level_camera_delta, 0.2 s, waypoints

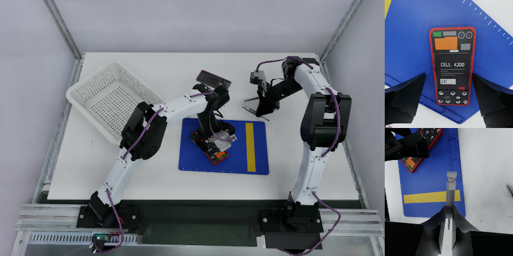R 245 857 537, -72 69 -7, 22 32 92, 14. L 70 917 437, 30 86 -40, -84 4 -55, 91. Camera 946, -1 88 48, 100 1 0

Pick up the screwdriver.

R500500500500500500486 L494504499498500504501
